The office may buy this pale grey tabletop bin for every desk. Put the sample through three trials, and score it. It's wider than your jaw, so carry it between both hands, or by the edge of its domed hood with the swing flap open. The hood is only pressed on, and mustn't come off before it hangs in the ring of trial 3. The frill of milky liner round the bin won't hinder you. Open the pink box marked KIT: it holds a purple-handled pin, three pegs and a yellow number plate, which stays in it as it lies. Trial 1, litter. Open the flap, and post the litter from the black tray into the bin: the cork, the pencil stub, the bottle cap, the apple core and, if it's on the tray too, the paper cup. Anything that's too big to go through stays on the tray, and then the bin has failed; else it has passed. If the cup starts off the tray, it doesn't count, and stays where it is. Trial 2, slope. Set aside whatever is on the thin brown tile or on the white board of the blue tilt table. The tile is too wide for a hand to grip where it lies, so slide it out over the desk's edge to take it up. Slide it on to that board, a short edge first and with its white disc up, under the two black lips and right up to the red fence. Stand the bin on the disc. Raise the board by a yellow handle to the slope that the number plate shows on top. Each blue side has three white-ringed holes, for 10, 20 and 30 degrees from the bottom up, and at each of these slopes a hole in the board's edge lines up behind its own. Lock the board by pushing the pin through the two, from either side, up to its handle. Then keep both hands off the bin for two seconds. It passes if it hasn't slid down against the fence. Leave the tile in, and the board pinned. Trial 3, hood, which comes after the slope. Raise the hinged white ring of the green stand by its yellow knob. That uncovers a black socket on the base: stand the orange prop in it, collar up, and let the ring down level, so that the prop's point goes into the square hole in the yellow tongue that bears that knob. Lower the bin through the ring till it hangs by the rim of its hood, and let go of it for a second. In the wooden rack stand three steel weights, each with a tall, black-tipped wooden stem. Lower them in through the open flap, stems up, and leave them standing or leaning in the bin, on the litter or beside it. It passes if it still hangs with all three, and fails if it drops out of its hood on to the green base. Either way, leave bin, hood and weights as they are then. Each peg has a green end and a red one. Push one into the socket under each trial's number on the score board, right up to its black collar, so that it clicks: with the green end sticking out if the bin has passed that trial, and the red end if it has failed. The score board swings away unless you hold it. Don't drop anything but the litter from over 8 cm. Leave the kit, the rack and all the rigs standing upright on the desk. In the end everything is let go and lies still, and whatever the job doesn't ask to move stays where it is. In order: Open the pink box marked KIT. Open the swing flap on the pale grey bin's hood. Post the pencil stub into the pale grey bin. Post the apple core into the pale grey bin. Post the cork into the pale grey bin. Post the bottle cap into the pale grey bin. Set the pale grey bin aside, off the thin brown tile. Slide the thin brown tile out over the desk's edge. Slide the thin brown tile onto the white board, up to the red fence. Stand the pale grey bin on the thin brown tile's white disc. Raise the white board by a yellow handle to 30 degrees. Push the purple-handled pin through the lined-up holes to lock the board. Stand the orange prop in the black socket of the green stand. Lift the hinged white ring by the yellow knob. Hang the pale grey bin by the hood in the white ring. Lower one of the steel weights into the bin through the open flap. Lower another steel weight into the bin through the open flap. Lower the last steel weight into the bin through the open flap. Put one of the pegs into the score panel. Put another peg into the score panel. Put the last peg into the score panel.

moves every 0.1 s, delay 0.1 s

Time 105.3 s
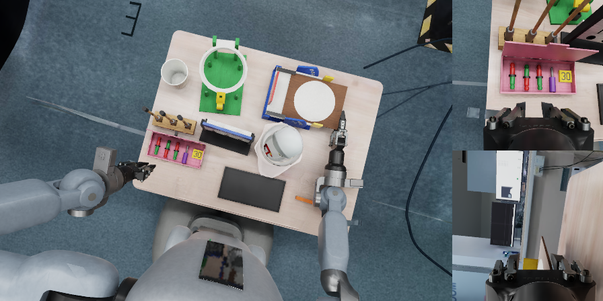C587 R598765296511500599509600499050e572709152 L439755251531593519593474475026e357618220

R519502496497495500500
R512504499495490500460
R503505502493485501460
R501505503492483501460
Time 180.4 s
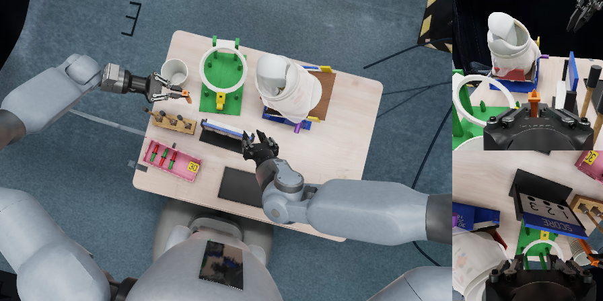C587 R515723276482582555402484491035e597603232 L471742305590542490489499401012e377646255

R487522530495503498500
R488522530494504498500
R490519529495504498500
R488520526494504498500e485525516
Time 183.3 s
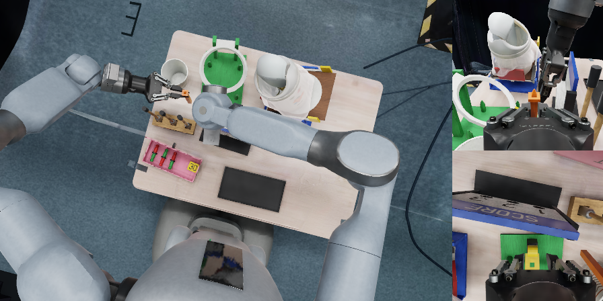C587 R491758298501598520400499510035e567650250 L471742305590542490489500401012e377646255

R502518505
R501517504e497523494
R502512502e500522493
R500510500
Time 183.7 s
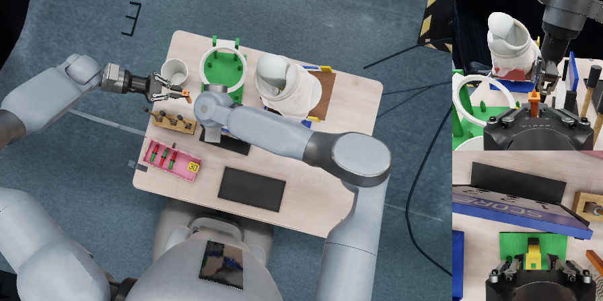C587 R492765299501598520400500510035e566654249 L471742305590542490489500401012e377646255

R500508503
R500509503
R499506501e499515495
R500506500e500517494
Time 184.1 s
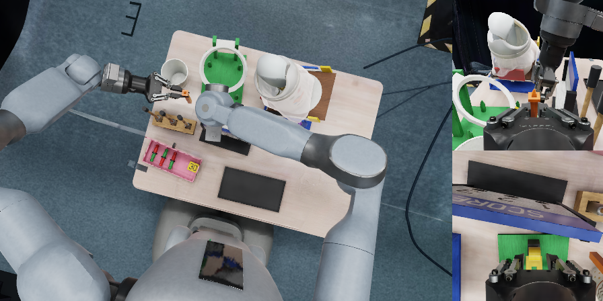C587 R492767301502598520400500510035e565658248 L471742305590542490489500401012e377646255

R499507499
R501508501
R500507502
R500505501501500499464
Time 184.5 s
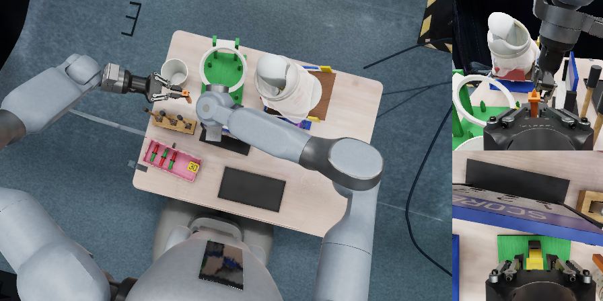C587 R492769301501598520401499510035e565662247 L471742305590542490489500401012e377646255

R499502500501500499464e499507497
R499501499500500500476e500507497
R499501499500500501481
R499501499500500500481
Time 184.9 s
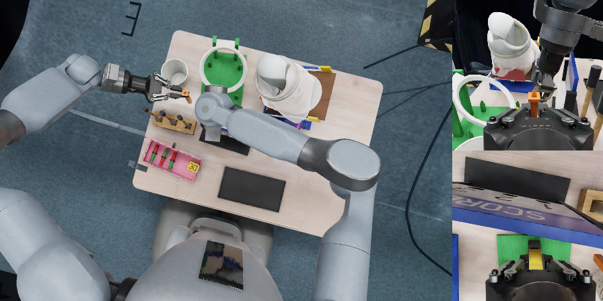C587 R492770301502598521401500510020e565664246 L471742305590542490489500401012e377646255

R500501499500500500481
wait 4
R499493496
R499486493
R498475489
R498468488499500500490
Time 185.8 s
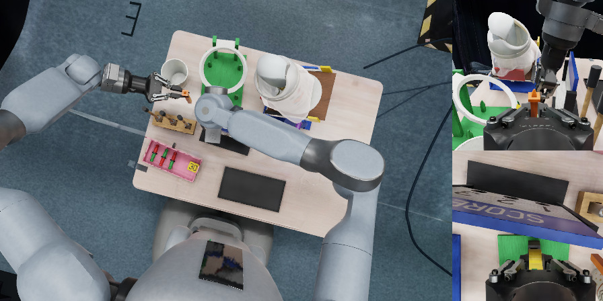C587 R492765299502598521401500510020e567662246 L471742305590542490489500401012e377646255

R498463490e511490500
R498462492499499500490e510488501
R499462495
R499462497499500501490
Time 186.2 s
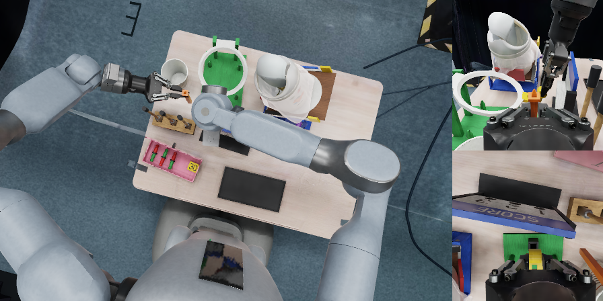C587 R492750296502598520401500510020e571656247 L471742305590542490489500401012e377646255

R499462501
R500462503e503468508
R500462506499499500490e501462509
R501461509
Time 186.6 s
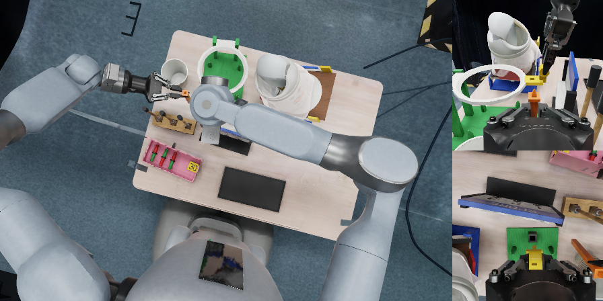C587 R492737297501598518401499511020e573648248 L471742305590542490489500401012e377646255

R501464512
R501465514e496466506
R500471514e495463506
R501476514
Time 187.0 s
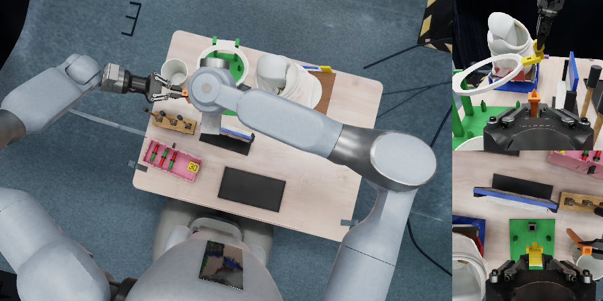C587 R493724301502598517401500510020e573637251 L471742305590542490489500401012e377646255

R500489507
R500495503e497492501
R499498502e497494501
R499498502
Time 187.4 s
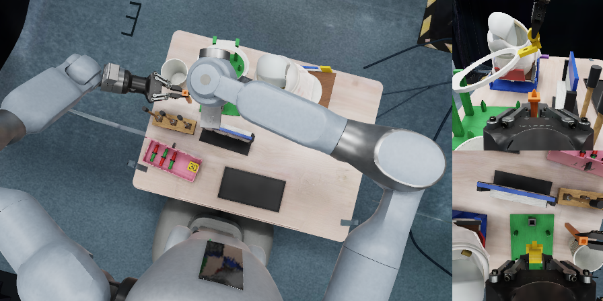C587 R493720303502598518400500510020e572631251 L471742305590542490489500401012e377646255

hold
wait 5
L508500502497500500490
L515501504494500500490
L526501506490499497490
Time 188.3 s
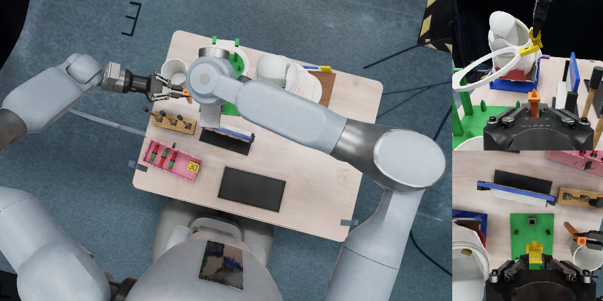C587 R493719303502598518400500510020e572630251 L473742306590542489489497401012e378647256

L527502507489499496490
L518504504492499498490
L514503504494499496490e511521502
L514503503494499493490e513526501
